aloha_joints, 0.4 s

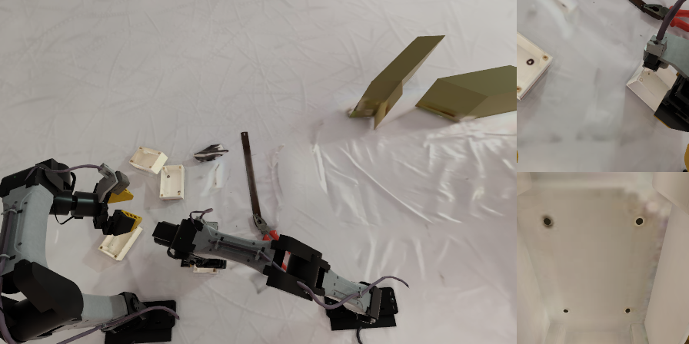R joints 70 136 114 -70 -8 75, 135 122 24, -15 2 -99, -9 -100 0, 67. L joints 22 93 76 -88 44 77, 263 292 175, 9 -70 -71, -78 -49 39, 93. Camera 42 -28 886, 39 -2 -92, -6 -100 0
[0.375, 1.629, 1.324, -1.528, 0.765, 1.352, 0.99, 1.214, 2.378, 1.997, -1.227, -0.136, 1.305, 0.72]

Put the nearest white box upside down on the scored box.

[0.351, 1.644, 1.352, -1.572, 0.999, 1.451, 1.00, 1.164, 2.102, 1.628, -0.879, -0.260, 1.221, 0.50]
